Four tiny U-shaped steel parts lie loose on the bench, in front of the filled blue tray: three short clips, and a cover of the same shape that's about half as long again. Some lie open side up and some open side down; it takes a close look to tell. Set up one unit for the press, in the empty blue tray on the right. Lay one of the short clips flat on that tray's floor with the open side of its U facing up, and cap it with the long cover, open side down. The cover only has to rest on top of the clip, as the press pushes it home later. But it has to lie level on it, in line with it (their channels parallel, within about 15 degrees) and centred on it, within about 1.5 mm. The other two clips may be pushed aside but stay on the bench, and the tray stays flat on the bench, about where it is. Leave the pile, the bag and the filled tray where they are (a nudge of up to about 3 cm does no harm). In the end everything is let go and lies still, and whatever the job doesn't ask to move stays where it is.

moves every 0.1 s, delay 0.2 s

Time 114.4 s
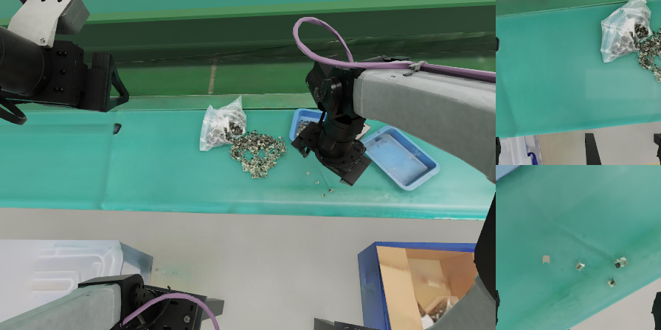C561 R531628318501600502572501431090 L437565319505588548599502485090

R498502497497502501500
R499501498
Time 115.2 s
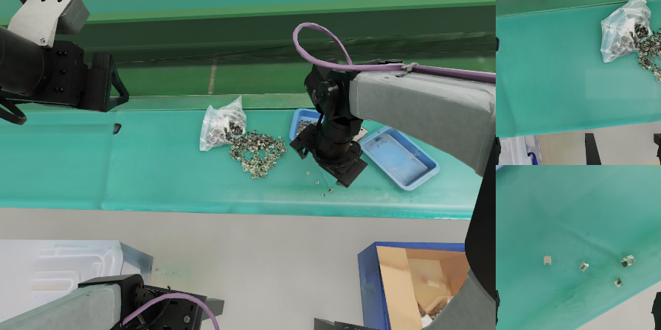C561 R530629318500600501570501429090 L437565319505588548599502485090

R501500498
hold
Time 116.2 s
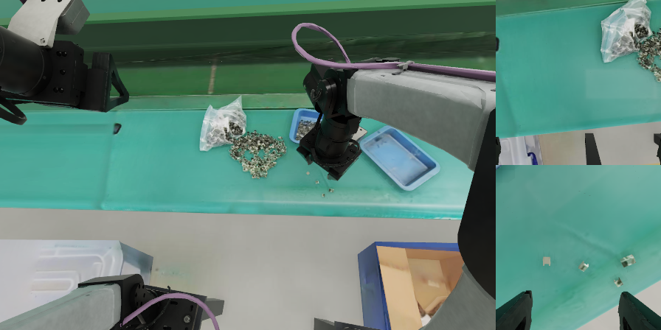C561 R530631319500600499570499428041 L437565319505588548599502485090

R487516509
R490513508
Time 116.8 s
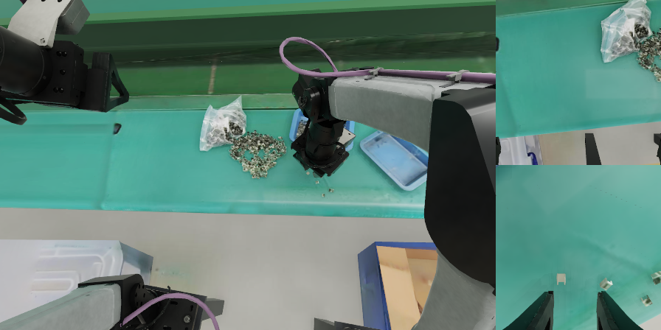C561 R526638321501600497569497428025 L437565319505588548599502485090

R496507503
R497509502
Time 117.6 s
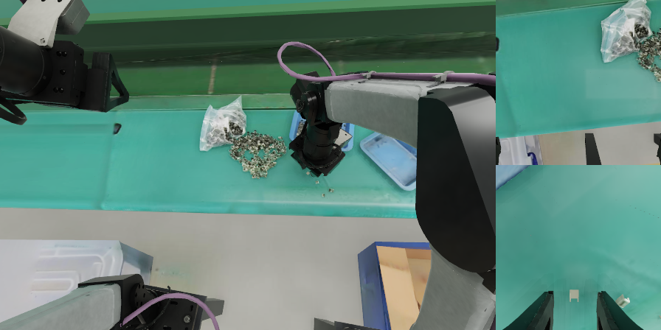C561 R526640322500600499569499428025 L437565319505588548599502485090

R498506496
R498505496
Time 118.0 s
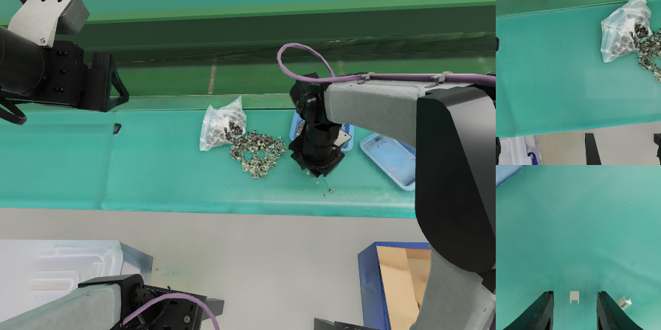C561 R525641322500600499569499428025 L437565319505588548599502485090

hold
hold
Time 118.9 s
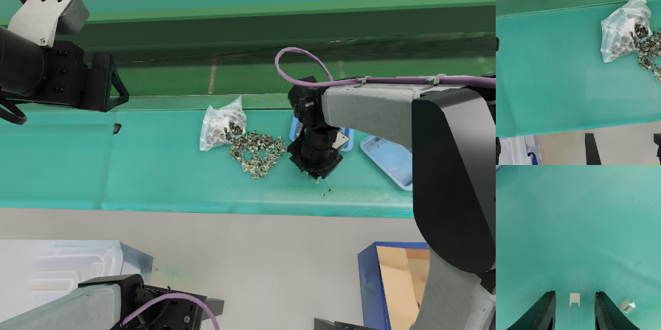C561 R525641322500600500570500428020 L437565319505588548599502485090

R501503498499500500495
R501503498499500500495
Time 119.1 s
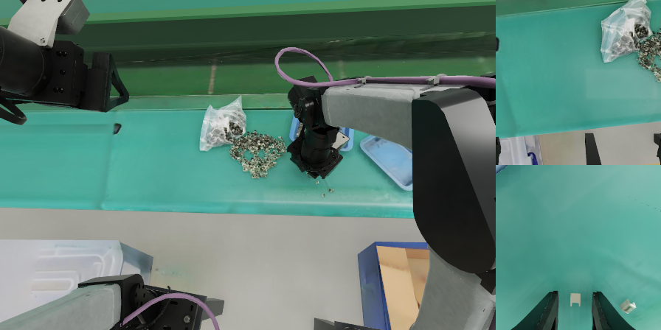C561 R525641322500600500570500428016 L437565319505588548599502485090

R501503498499500500495
R501503498499500500495
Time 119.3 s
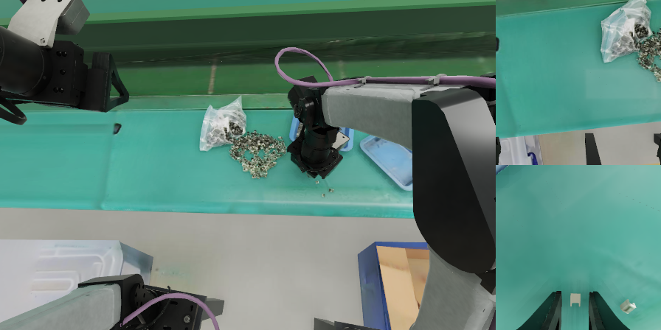C561 R525641322500600500570500428014 L437565319505588548599502485090

R501502498499500500495
R501502498499500500495
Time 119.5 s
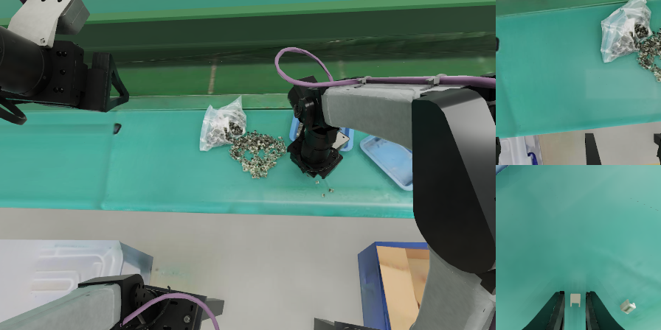C561 R525641322500600500570500428008 L437565319505588548599502485090

R501502498499500500495
R501502498
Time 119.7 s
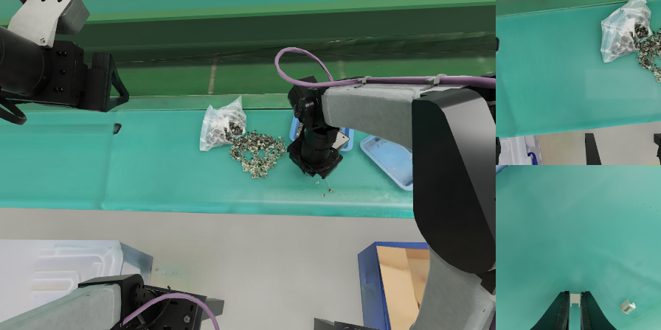C561 R525641322500600500570500428005 L437565319505588548599502485090

R501502498
R501502499
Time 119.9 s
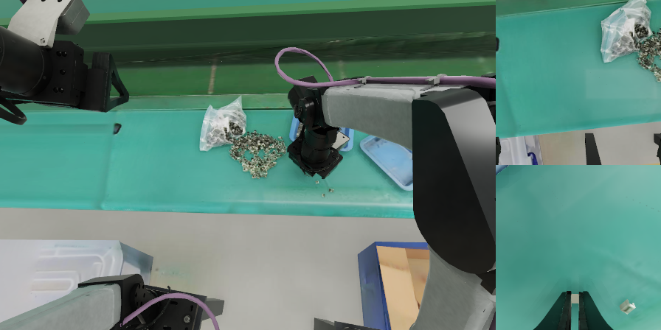C561 R525641322500600500570500428004 L437565319505588548599502485090

R501502499499500500508
R501488498
R501474498
R504470499499493500500
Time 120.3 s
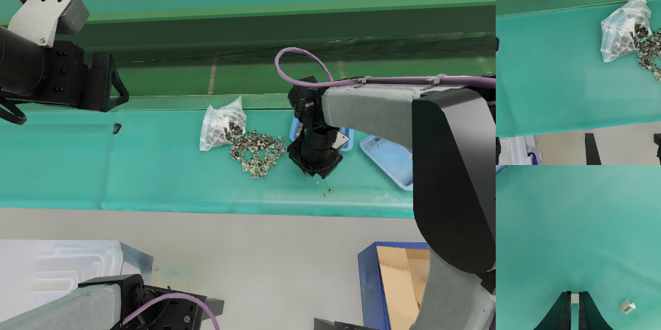C561 R525641322500600500570500428004 L437565319505588548599502485090

R505466502501486500500
R515464507503473501500
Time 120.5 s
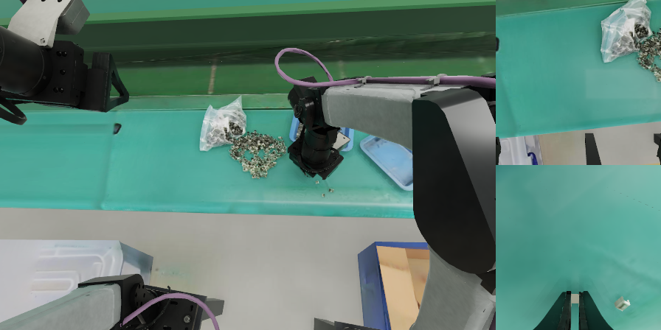C561 R526640320501600496571497430004 L437565319505588548599502485090

R524463509503463502500
R536462513504456502500
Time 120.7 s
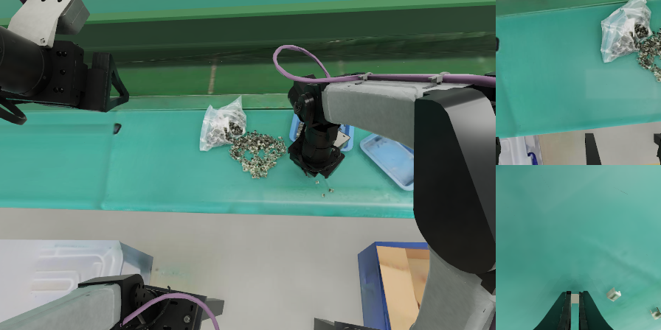C561 R527639320502600495580496440004 L437565319505588548599502485090

R542464515505452503500
R543468513505449503500
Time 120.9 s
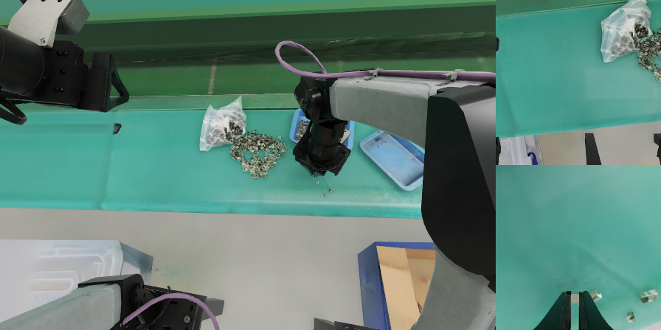C561 R533636321501600495589497455004 L437565319505588548599502485090

R543470513505447502500
R543472514505446502500
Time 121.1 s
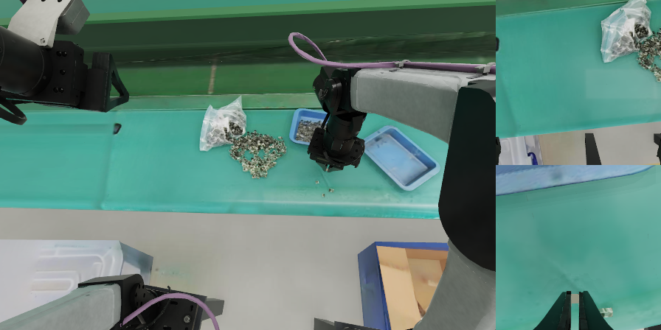C561 R539635322501600495596498471004 L437565319505588548599502485090

R543473515505445502500
R544476515505445502500
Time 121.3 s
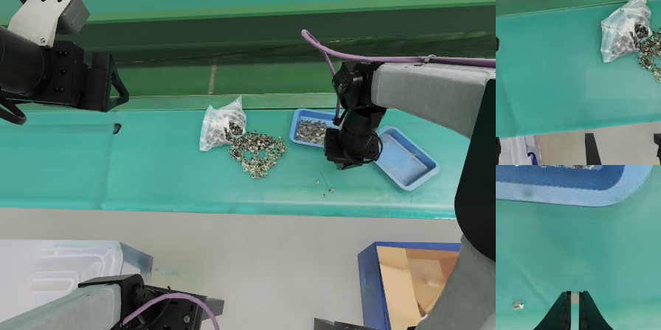C561 R546634322501600494600499494004 L437565319505588548599502485090

R544480514505445502500
R544485512504445501500
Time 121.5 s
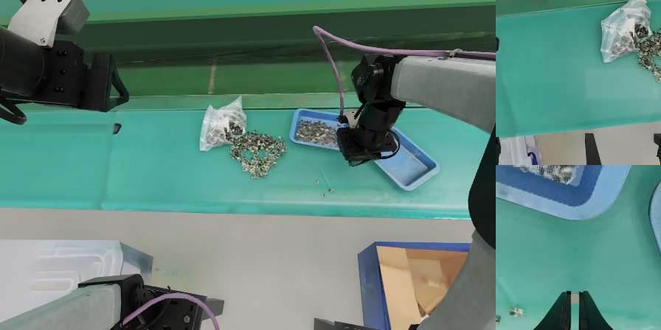C561 R553633324500600496598501518004 L437565319505588548599502485090

R544490511503445501500
R543497510502444501500
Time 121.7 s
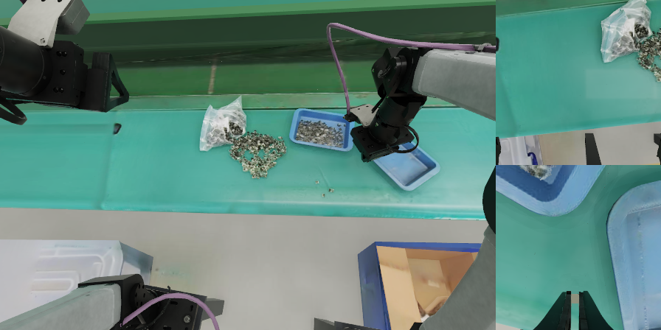C561 R561631325500600498591501541004 L437565319505588548599502485090

R543501510501445501500
R534503509501445501500
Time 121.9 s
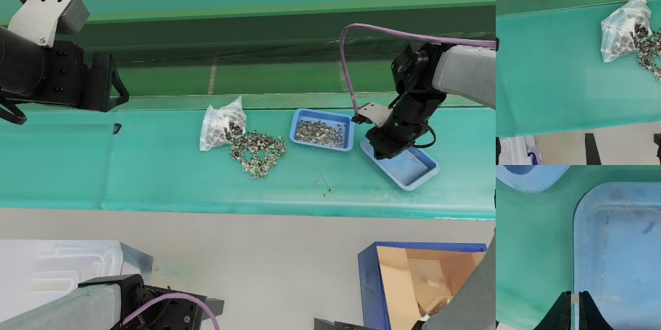C561 R570633326500600498574501567004 L437565319505588548599502485090

R527503510502445501500
R515501509503459501500
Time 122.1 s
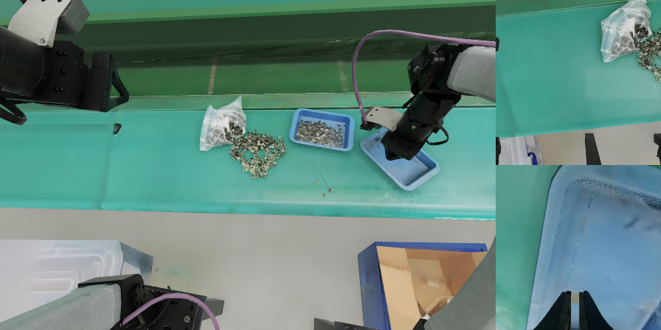C561 R575635326500600497561502579004 L437565319505588548599502485090

R509500510504473501500
R505500510504486501500
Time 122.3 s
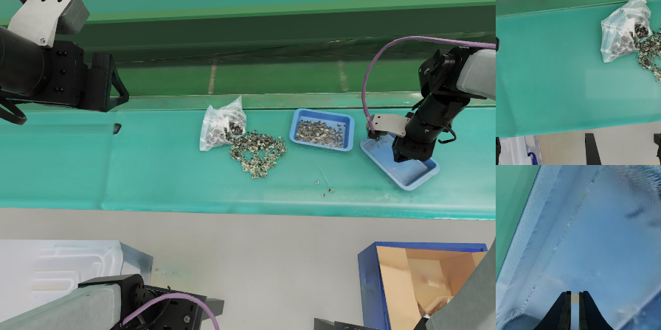C561 R578637326500600496541504591004 L437565319505588548599502485090

R503501509504492501500
R502503507503496501500
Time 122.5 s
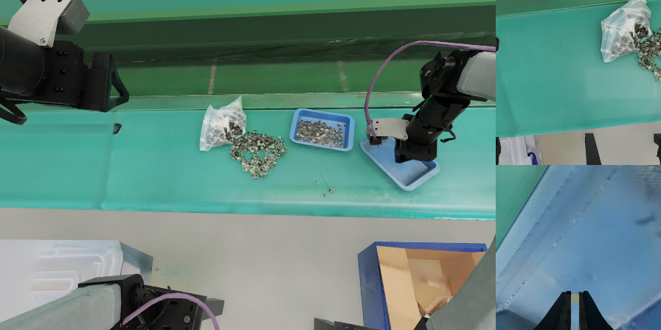C561 R578638327500600497532503595004 L437565319505588548599502485090

R501503505503497501500
R501503503
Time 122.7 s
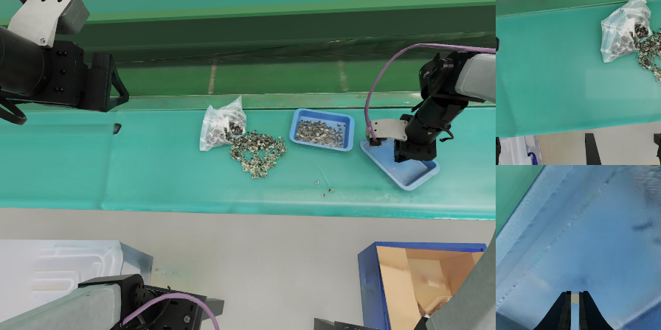C561 R579639328501600498530502595004 L437565319505588548599502485090

R501502502
R501501503
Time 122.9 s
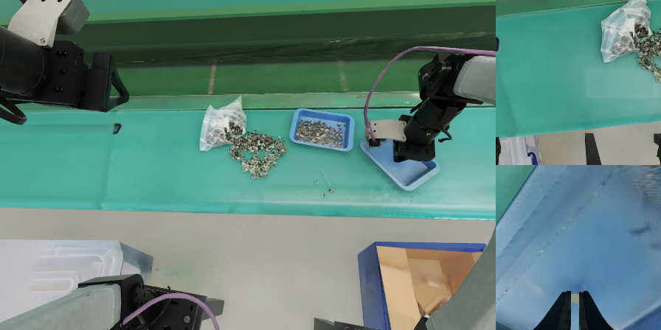C561 R578640328501600498530502595004 L437565319505588548599502485090

R501502503
R501502503
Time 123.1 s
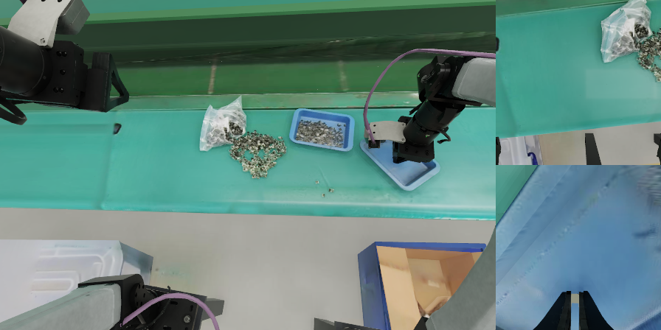C561 R578641328501600498529502596004 L437565319505588548599502485090

R501502503
R501502503
R501502503
R501502503
R501502503
R501502503
R501502503
R500500502
R500498500
R500498500501500501514
R500498500501500501512
R501498502502500501507
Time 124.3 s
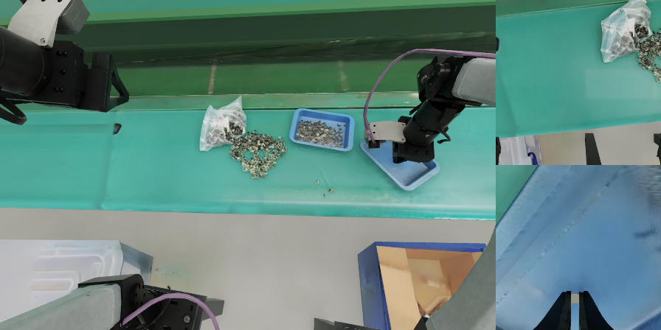C561 R578641327501600498529502596009 L437565319505588548599502485090

R502499505503500501500
R502499505503500501500
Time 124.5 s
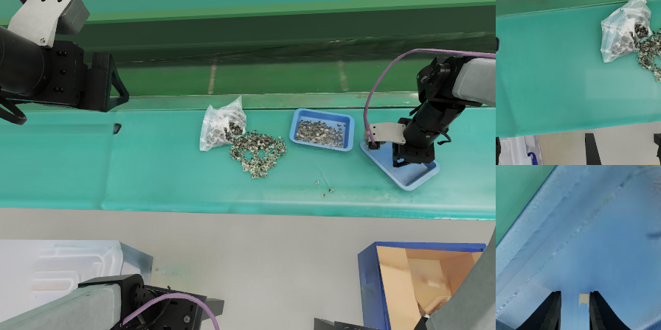C561 R578640326500600496529504596016 L437565319505588548599502485090

R502499505503500501500
R502487505503500501500
R502475505503500501500
R498468504504500500500
R494461502504500500500
R482458496504500500500
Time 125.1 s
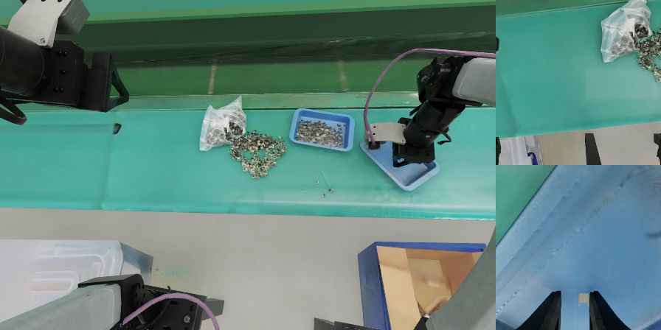C561 R578640326500600496529504596016 L437565319505588548599502485090

R471456491504500500500
R466460489504500501500
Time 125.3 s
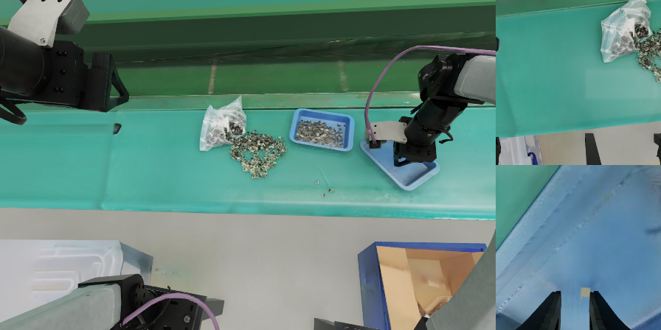C561 R578637326500600496530503595016 L437565319505588548599502485090

R461469483
R461477481
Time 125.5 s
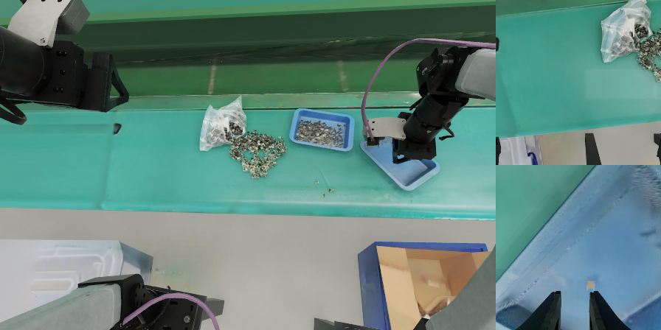C561 R571632324501600498528501596016 L437565319505588548599502485090

R458480480501502502500
R467480488503502501500
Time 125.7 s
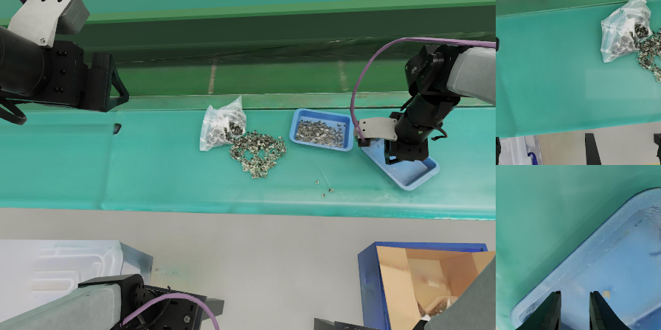C561 R565631320501600496528503596016 L437565319505588548599502485090

R467482490504503501500
R466485488504503501500
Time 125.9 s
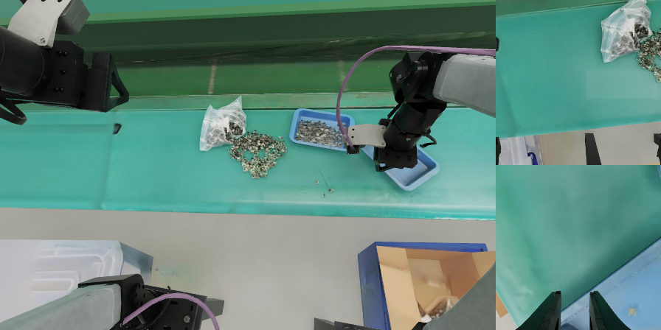C561 R560631318501600496527504596016 L437565319505588548599502485090

R461487486505503502500
R468486492505502502500
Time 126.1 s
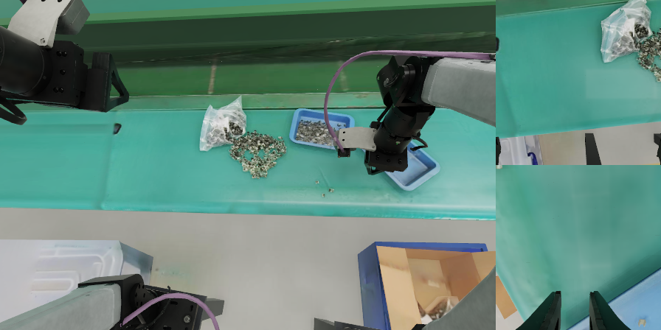C561 R553631314502600494527505596016 L437565319505588548599502485090

R471489495506503502500
R473493497506504502500
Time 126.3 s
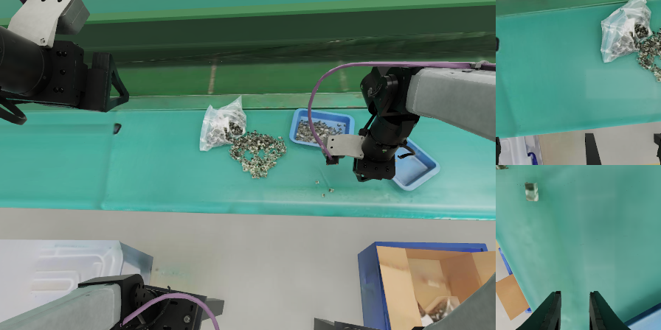C561 R549631312502600494526505596016 L437565319505588548599502485090

R472496495506503502500
R477493498506503502500
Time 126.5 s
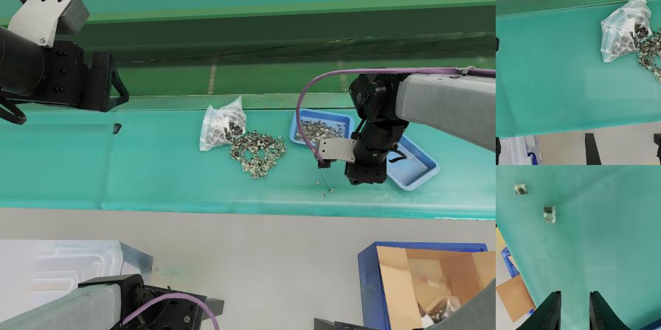C561 R546633311502600494528505596016 L437565319505588548599502485090

R484493503507503503500
R489494506507503503500
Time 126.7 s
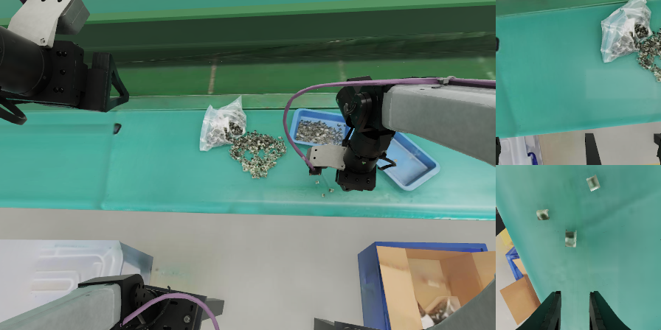C561 R541635308503600494528505596016 L437565319505588548599502485090

R490496506506502503500
R491496506506501503500
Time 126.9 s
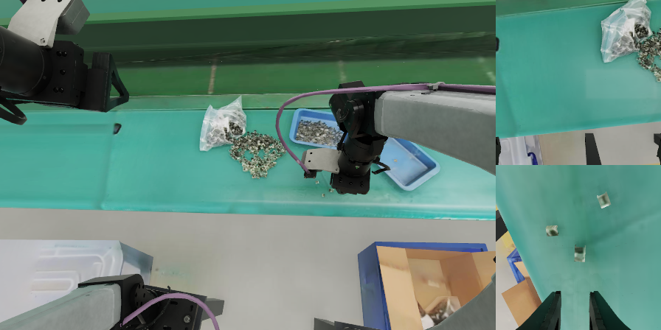C561 R541636308502600495529505596016 L437565319505588548599502485090

R492497507505501503500
R494498506504500503500
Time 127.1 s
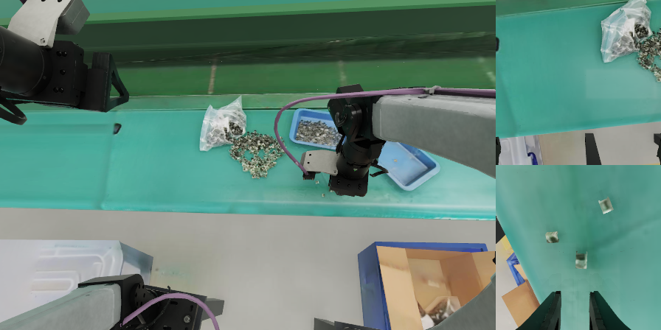C561 R540637308502600496529503596016 L437565319505588548599502485090

R494496507504500503500
R494498505503500502500
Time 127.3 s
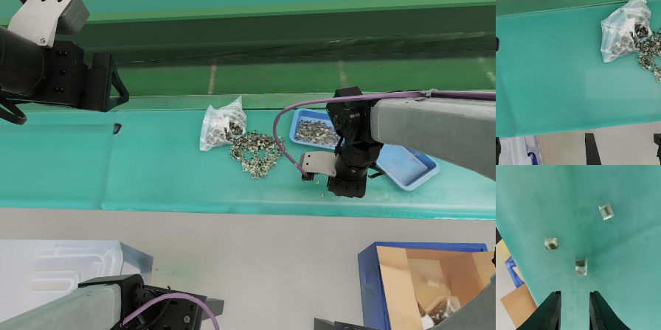C561 R540638308502600497530502595016 L437565319505588548599502485090

R495501504503500502500
R495500503
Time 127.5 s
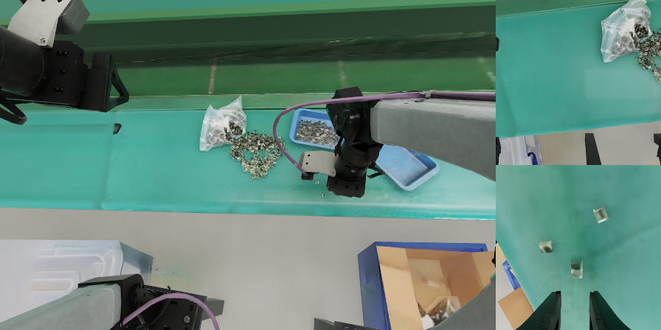C561 R540638309502600498530501595016 L437565319505588548599502485090

R495498503
R495495504
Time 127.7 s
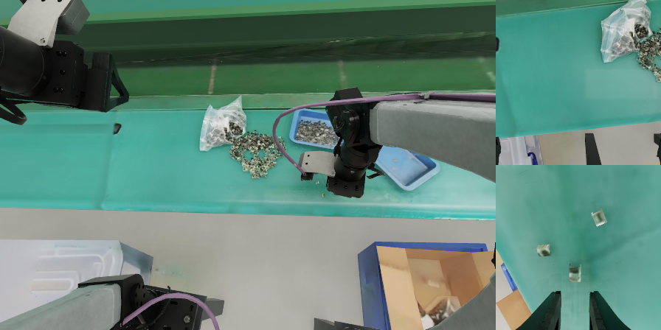C561 R540639308502600498530501595016 L437565319505588548599502485090

R495494504
R495494503
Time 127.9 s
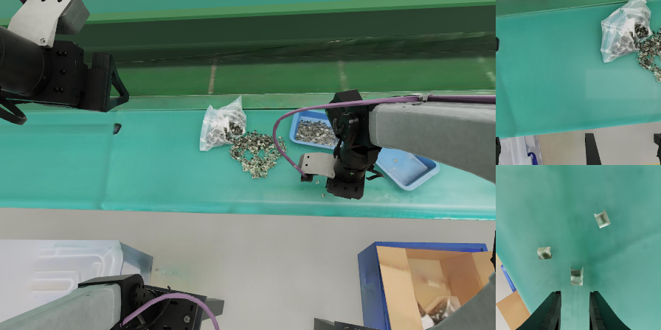C561 R540639309502600499530501595016 L437565319505588548599502485090

R495495503
R496495503
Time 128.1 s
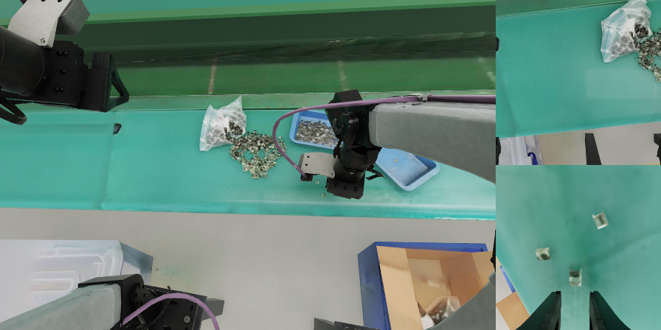C561 R539639309502600499530501595016 L437565319505588548599502485090

R497495503
R497495503
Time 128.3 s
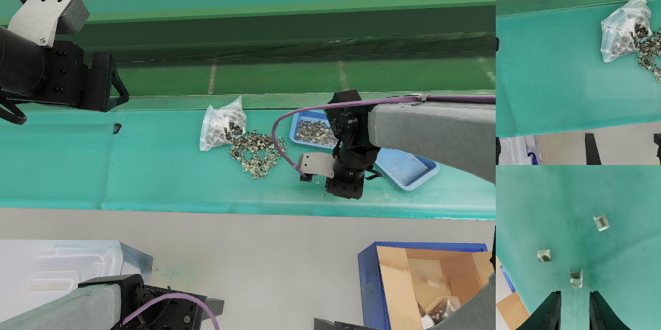C561 R539639309502600499530501595016 L437565319505588548599502485090

R497495503
R498495503
R498495503
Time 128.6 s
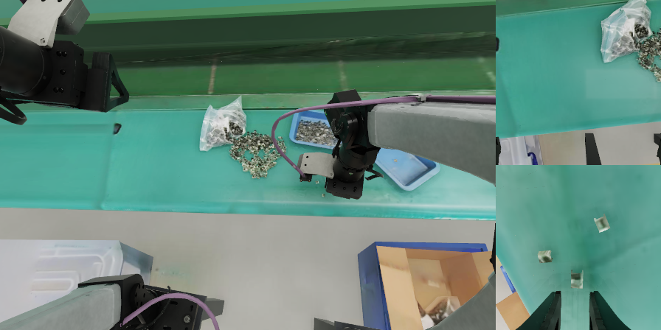C561 R539639309501600499530501595016 L437565319505588548599502485090

R499495503
R499495503
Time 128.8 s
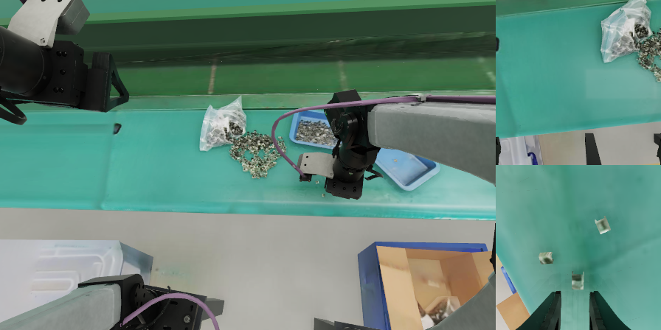C561 R539639309501600499530501595016 L437565319505588548599502485090

R500496502
R500498501
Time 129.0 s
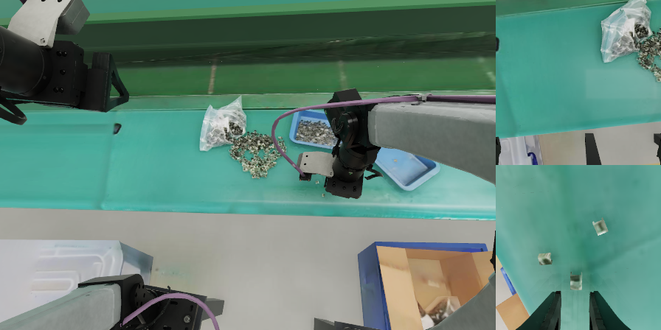C561 R538638309500600500530500595016 L437565319505588548599502485090

hold
hold
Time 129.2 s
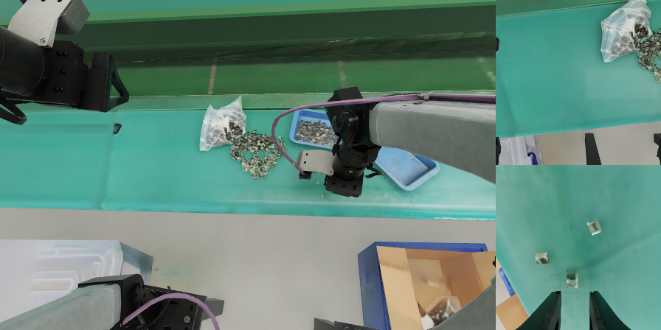C561 R538638310500600500530500595016 L437565319505588548599502485090

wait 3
R499503499
R497506499499501500500
R497507499
R497509499
R497512499
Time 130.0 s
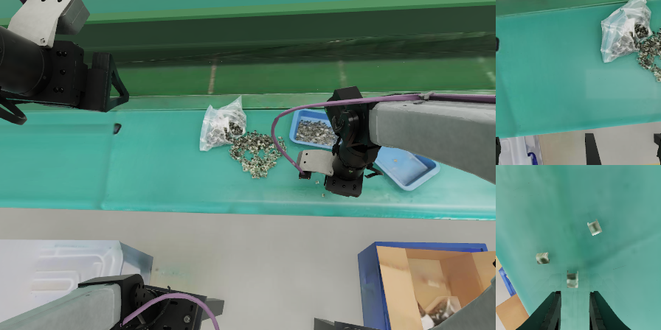C561 R538638310500600500530500595016 L437565319505588548599502485090

R498513499
R499514499
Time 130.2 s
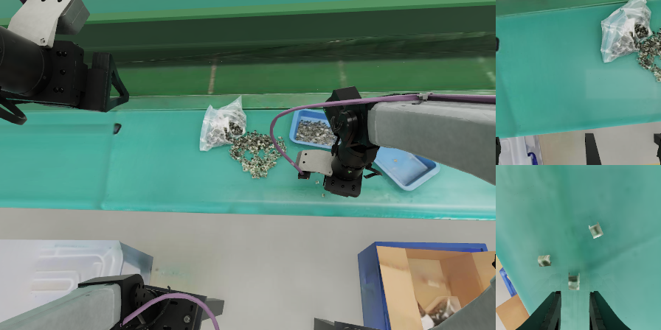C561 R538638310500600500530500595016 L437565319505588548599502485090

R500514498
R500514497
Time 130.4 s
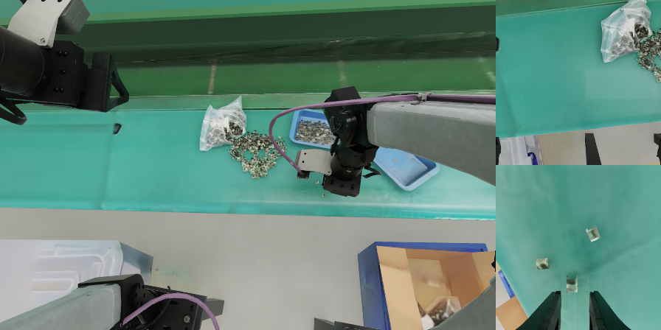C561 R537638310500600502530498595016 L437565319505588548599502485090

R500514496
R500514496
